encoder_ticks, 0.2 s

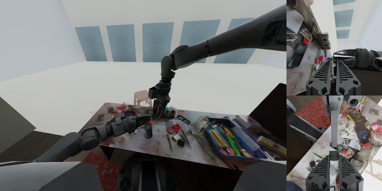R joints 53 -36 -127 -111 44 -24 59, 293 -61 187, -8 15 -99, 86 50 0, 37. L joints 97 53 5 -127 -130 28 5, 262 -8 186, 50 -85 -17, 8 -15 99, 22. Base. Camera -119 24 608, 84 1 -54, 0 -100 -2
2646,1641,604,787,2546,1769,2715,37,3148,2655,2100,599,564,2366,2101,22,0,0,2048

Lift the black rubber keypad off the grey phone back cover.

2648,1641,602,787,2548,1771,2714,33,3149,2656,2100,599,565,2365,2099,22,0,0,2048
